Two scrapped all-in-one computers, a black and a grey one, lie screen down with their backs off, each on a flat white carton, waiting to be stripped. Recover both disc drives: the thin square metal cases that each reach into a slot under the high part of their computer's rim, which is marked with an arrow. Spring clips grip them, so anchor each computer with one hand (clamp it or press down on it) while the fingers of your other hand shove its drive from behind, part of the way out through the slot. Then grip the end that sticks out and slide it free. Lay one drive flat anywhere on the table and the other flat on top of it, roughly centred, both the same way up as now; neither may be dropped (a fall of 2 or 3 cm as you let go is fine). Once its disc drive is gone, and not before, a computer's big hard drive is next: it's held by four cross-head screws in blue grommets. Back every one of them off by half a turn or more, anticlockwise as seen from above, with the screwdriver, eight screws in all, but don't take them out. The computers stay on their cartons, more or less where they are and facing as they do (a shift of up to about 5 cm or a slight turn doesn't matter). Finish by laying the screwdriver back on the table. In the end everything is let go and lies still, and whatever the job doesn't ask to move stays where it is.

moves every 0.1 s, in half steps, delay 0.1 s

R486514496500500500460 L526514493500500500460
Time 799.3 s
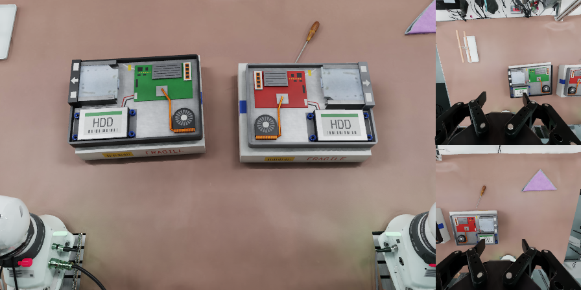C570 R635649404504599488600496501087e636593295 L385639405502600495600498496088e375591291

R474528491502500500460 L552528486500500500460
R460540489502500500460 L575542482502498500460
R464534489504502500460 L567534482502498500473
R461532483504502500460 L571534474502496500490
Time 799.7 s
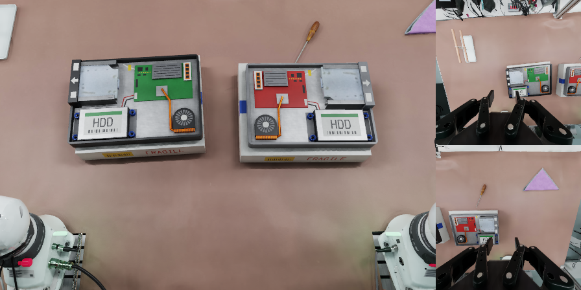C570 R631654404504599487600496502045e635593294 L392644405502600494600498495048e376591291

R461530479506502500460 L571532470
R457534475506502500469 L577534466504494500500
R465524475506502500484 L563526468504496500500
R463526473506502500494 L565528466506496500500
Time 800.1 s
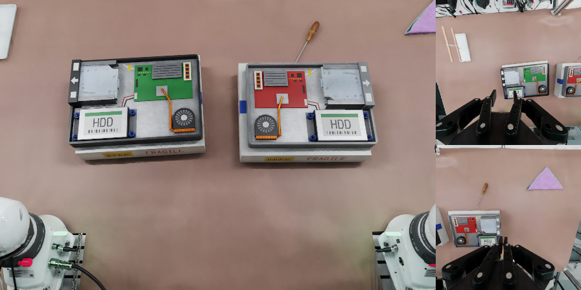C570 R626660403505599487600495502000e634592293 L403649402501600494600499495044e377591290

R461526473508502500500 L567530466506496498500
R457532473508504500500 L577536464506494498500
R465524475508504500500 L561528468504494498500
R465526473506504500500 L565528466504494498500
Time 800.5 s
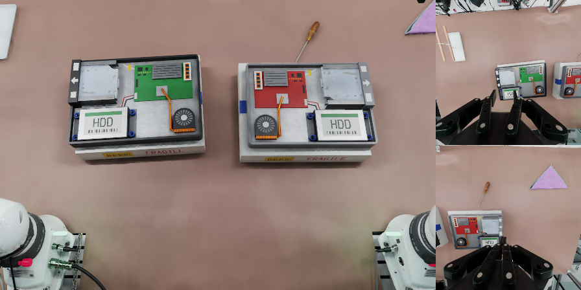C570 R620666402505599489600495502000e634592291 L413655400500600495600499495044e378591288

R463528475506502502500 L569530468504494498500
R459532475506502502500 L579534466504494498500
R465524477506502502500 L563526470
R463524475506504502500 L565528468
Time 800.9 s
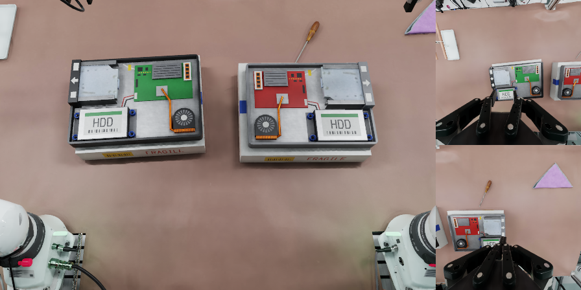C570 R616671400506599489600494503000e633592289 L423661397500600495600500496044e380590287

R461526475508504502500 L567530470
R457530473508504502500 L577536470504496498500
R463522475506502502500 L565528474
R463524475506502502500 L569532476
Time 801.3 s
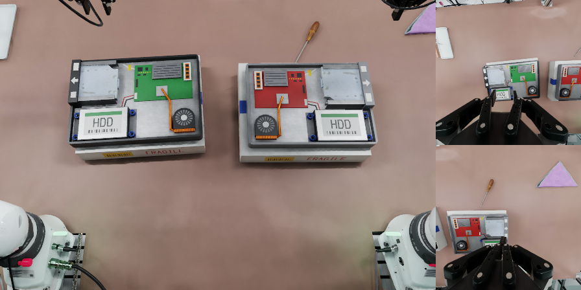C570 R610677398506599491600494502000e632591289 L432666393500600496600500496044e381590287

R461524475506502502500 L571534478502494498500
R457530475508504502500 L581540479502494498500
R465522477506504502500 L566534484
R463524475506504502500 L570536484
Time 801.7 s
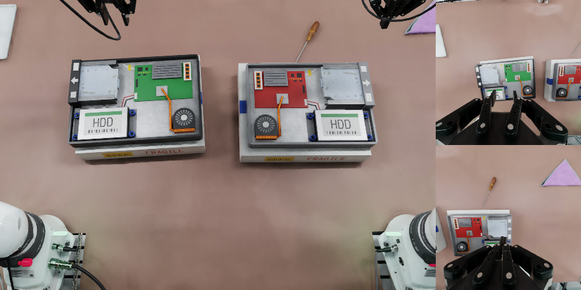C570 R605683397506599492600494502000e631591288 L442671390500600497600499496044e383591287

R463524477506504502500 L572538486
R457530475508502502500 L580542484
R465522479506502502500 L566534488
R465524477506502502500 L566536488
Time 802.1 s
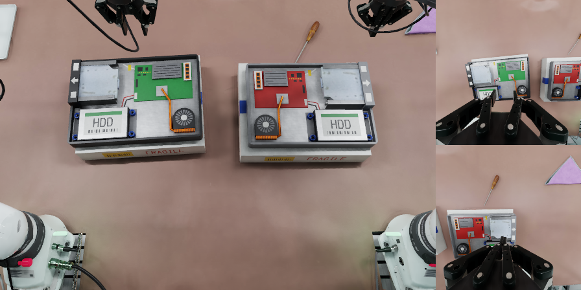C570 R599688395506600493600494502000e631591288 L453676386502600496600498497044e385592290

R465524479506504502500 L568538490504496502500
R459530479506504502500 L576542488506496502500
R465524481506504502500 L560532492506496504500
R463526481506502500500 L564534490504496504500
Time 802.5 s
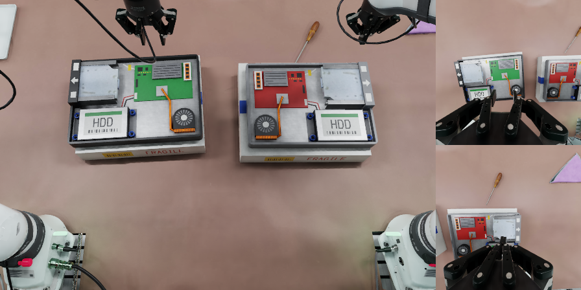C570 R595693392506600494600494502000e630591288 L463682383502600496600498497044e387593293

R461530483506502500500 L568536492504496504500
R458536485506502500500 L578538492504496502500
R468528489 L566530498504498502500
R468532491 L570532498
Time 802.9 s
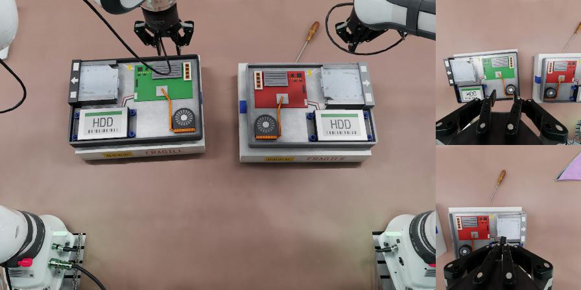C570 R589698390506600496600494502000e629591287 L472688380502600496600498498044e390594297

R466536493 L574532500506498502500
R460544493506502500500 L584536495506496502500
R466536495 L570528498504496502500
R466538495 L574530496
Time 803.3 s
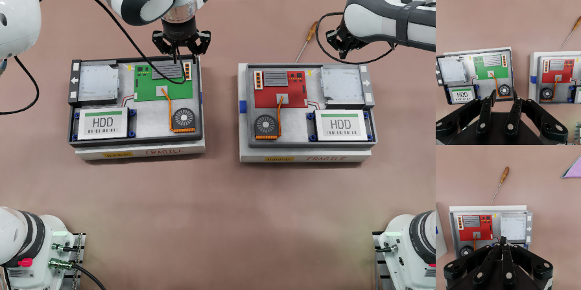C570 R584703388505600497600495502000e628592289 L481693377501600497600499498044e394597301

R468538495 L576532498
R466542495506502498500 L586538497506496502500
R472534499506502496500 L572530500506496502500
R476536499506502496500 L576532496
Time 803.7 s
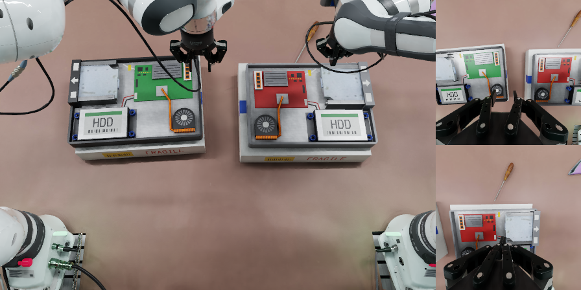C570 R579708386505600497600495501000e627592291 L491699375501600497600499498044e398600305

R478538501506500498500 L578534496
R478544501 L586536495
R484536500 L572528500
R486536500 L576532498
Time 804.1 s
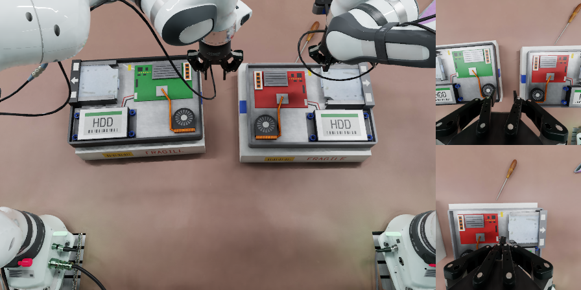C570 R576714385505600498600495501000e626593293 L501704372500600497600500499044e404605309

R488536502 L580536498
R488540502 L588540495506496502500
R490532502 L572530500506496502500
R492538502 L570540500506496502500
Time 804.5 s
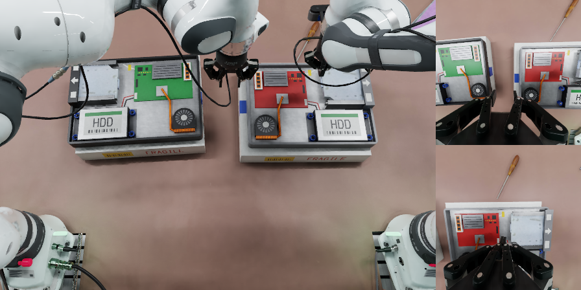C570 R575719385505600498600495501000e625594296 L511710369500600497600500499044e410610313

R492542502 L564550504504496502500
R492540504504502496500 L558550506506496502500
R496548504 L550566508506496500500
R496550504 L544576509506496500500
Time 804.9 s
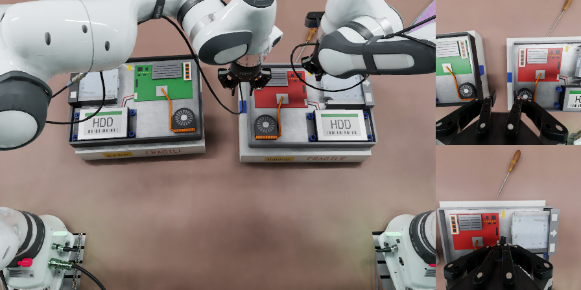C570 R574725384506600498600494501000e624595299 L519718368500600497600500499044e416616316

R498540504 L530558511506496500500
R500540504 L520556513506496502500
R500536506 L514548516506498502500
R502534506 L512544516508498500500
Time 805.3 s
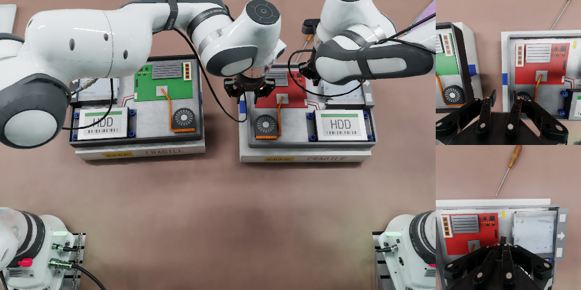C570 R574731384507600498600493501000e623597302 L521728367500600497600500499044e419621318

R502526506 L512530516508498500500
R504524506 L510528514506496500500
R504520508 L506524512506496502500
R506518508 L506522512508496502500
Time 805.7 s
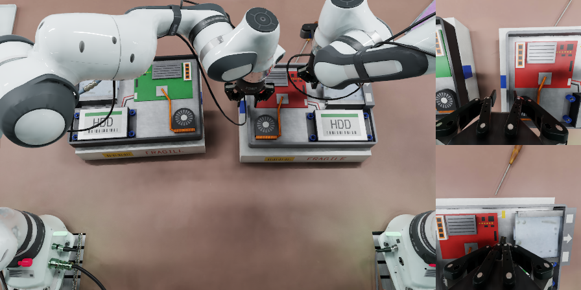C570 R574735384507600498600493501000e622598305 L521733367500600496600500499044e421624319

R506518508 L508520512508498502500
R504516508 L508520510508498500500
R504516508 L508518510506498500500
R504516508 L506520512506498500500
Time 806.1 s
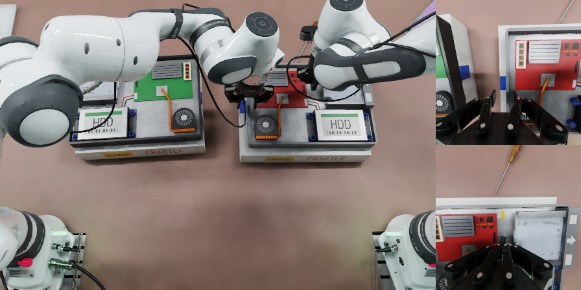C570 R574737384507600498600493501000e622599306 L522736367500600497600500499044e421625320

R504514508 L506516512506498502500
R504512506 L506512512508498502500
R504508506 L506506510508498502500
R504504506 L508500512508498500500
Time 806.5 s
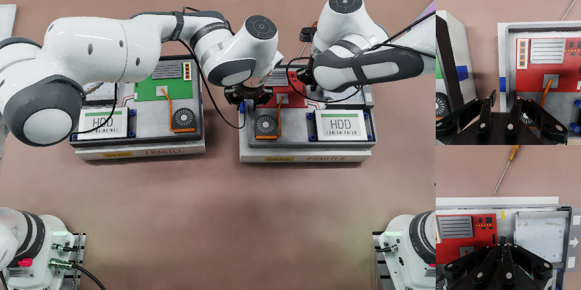C570 R574738384507600498600493501000e622599307 L521739368500600496600500499044e422626320

R504502506 L508498512508496500500
R504502506 L506498512508496500500
R502502504 L504498510506496502500
L504498508
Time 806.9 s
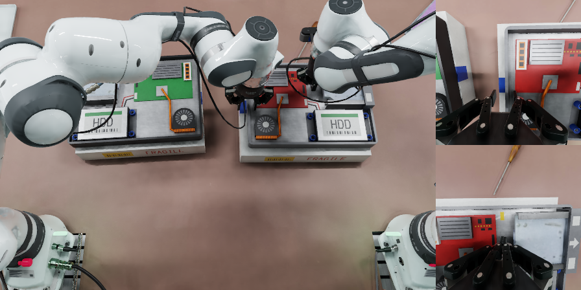C570 R575738385507600499600493500000e622599307 L522739368500600498600500500044e422626320

L504498506
L502498504
hold
hold
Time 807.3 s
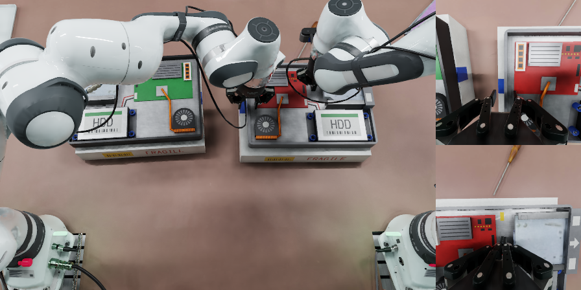C570 R574739385507600500600493500000e621599307 L523738369500600500600500501044e423626319

hold
hold
hold
hold
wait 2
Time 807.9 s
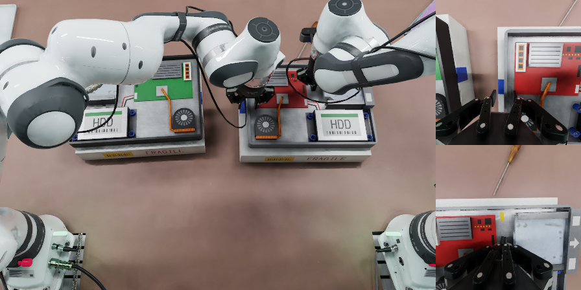C570 R575739385507600500600493500000e621599307 L522739369500600500600500501044e423627320

hold
hold
hold
R508500500 L502500498500502500460
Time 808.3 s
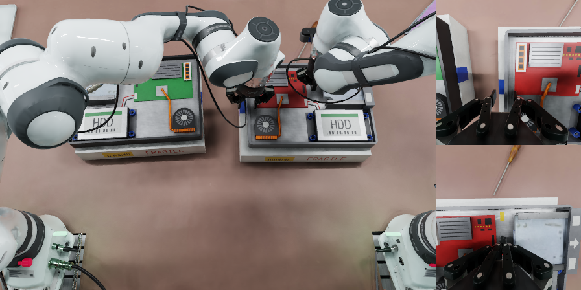C570 R575739385507600500600493500000e621599307 L522739369499600500600501501044e423627320

R514500502 L502500498500502500460
R522500501 L502500498500502500460
R526498499 L500500498500502500473
R528498499 L500502500500502500490
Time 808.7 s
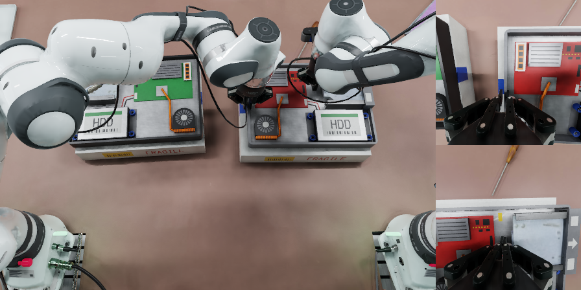C570 R576739385508600499600492499000e622599307 L523739369499600500600501501008e423627319

R530496497 L498504500500500500493
R532494497 L494504500500500500493
R532492497 L490504500500500500493
R542490497 L486504500
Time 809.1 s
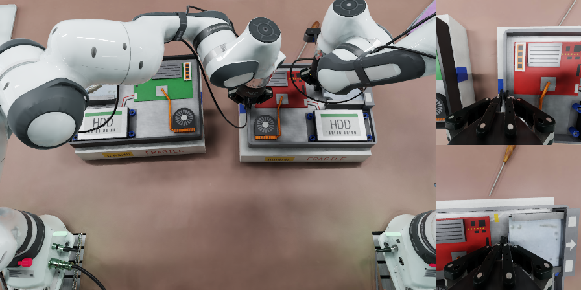C570 R578740385507600500600493499000e622599307 L523739369499600500600501501008e423627319

R550490494 L482504501
R564488494 L478504499
R578488494 L474504499
R596488493 L472504499
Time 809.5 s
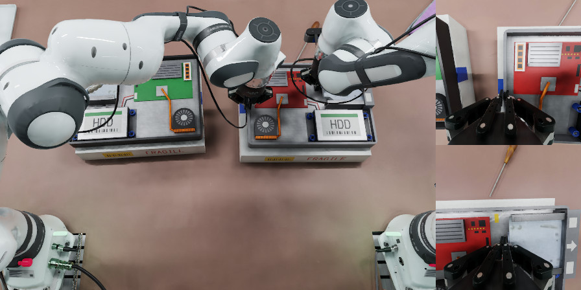C570 R578740386506600501600494500000e622599307 L523739369500600500600500501008e423627319

R610488493 L470504499
R618488492 L468504499
R604490489 L466504499
R592490485 L466504499
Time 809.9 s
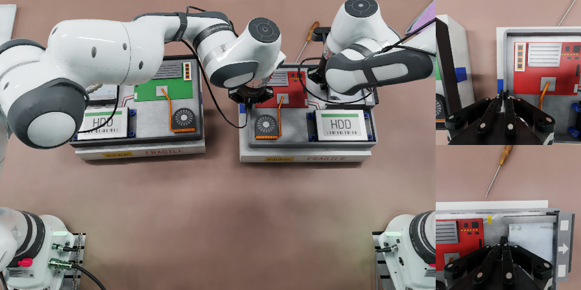C570 R586740387506600501600494500000e624598306 L523739369500600500600500501008e423627319

R569490482 L466504499
R549488482 L466504499
R541488483 L466504499
R542488485 L466504499
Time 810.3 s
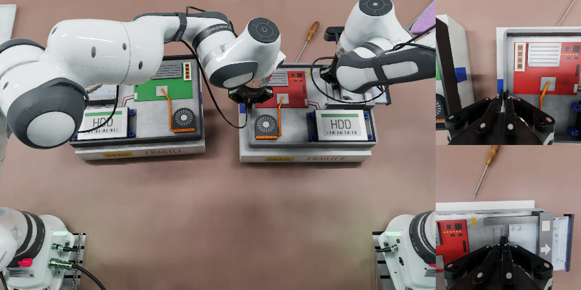C570 R593740387508600501600492499000e626597305 L523739369501600500600499501008e423627319

R542488485 L466504499
R542488487 L466504499
R536488487 L466504499
R530488487 L466504499
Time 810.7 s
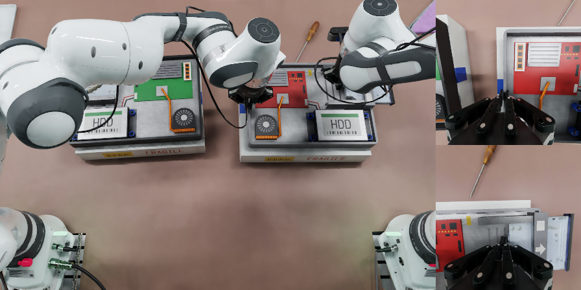C570 R595740387508600500600492499000e627597304 L523739369501600500600499501008e423627319

R524488487 L466504499
R522488487 L466504499
R518488487 L466504499
R510490490 L466504499
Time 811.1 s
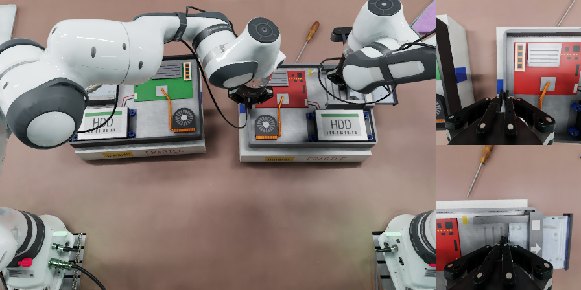C570 R598739386508600500600492500000e627596303 L523739369501600500600499501008e423627319

R502492494 L466504499
R498496496 L466504499
R496500498 L466504499
R494502500 L466504499
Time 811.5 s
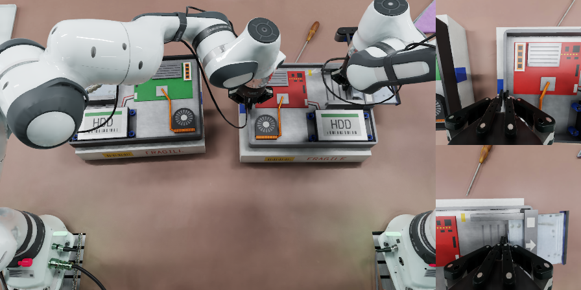C570 R599738385507600500600493500000e628595301 L523739369501600500600499501008e423627319

R494502500 L466504499
R494502500 L466504499
R494502500 L466504499
R494502502 L466504499
R494502502 L466504499
R494502504 L466504499
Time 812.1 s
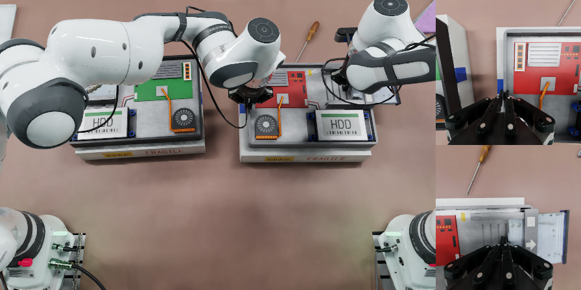C570 R599738384507600500600493500000e628595301 L523739369501600500600499501008e423627319

R496502504 L466504499
R498502504 L466504499
R498502504 L466504499
R498502504 L466504499
R498502504 L466504499
R498502504 L466504499
R498502504 L466504499
R498504502 L466504499
R498504502 L466504499
R498504502 L466504499
R498504502 L466504499
L466504499
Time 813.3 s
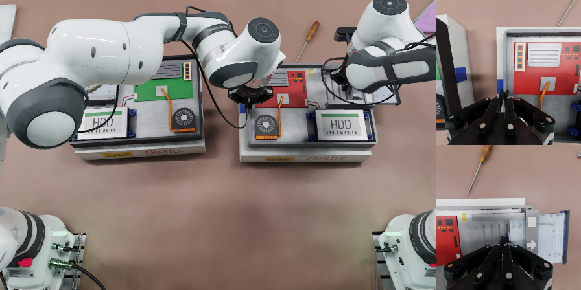C570 R599738385507600500600493500000e628596301 L523739369501600500600499501008e423627319

L466504499
L466504499
L466504499
L466504499
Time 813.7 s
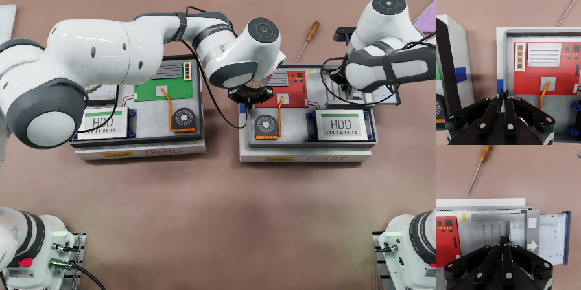C570 R598739385507600499600493500000e628596301 L523739369501600500600499501008e423627319

L466504499
R498470498502500510500 L478502499
R494440498501500522500 L488500498
R496410500503498530500 L500500500
R506412498505496522500
R530412491505496526500
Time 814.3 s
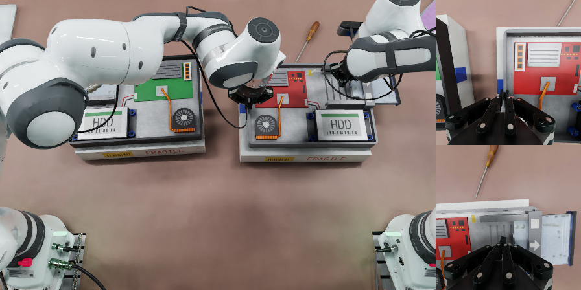C570 R596732387494600498600506499000e629594298 L523739369501600500600499501008e423627319

R544418485503496536500
R573440482503496542540
R602460483505498544540
R591476481505498532540
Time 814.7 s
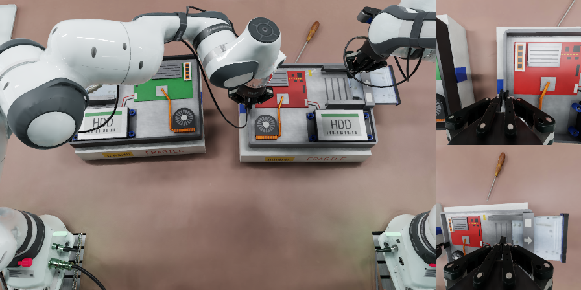C570 R602723387473596498596527499013e632592292 L523739369500600500600500501008e423627320

R589486481505498532540
R583488481503498536536
R567488482503498532524
R580490486503498534512
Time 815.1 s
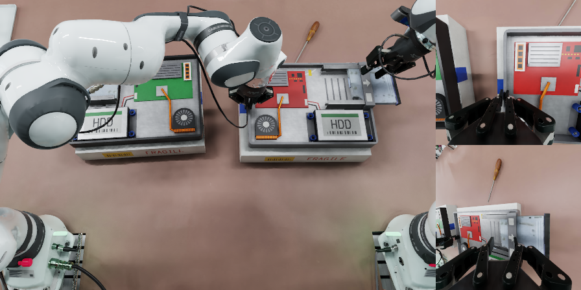C570 R615722386456590499590544499061e636592291 L523739369499600500600501501008e423627320

R584494491503498538500
R570496498503498532500
R578502504503498536500
R582506507501498538500
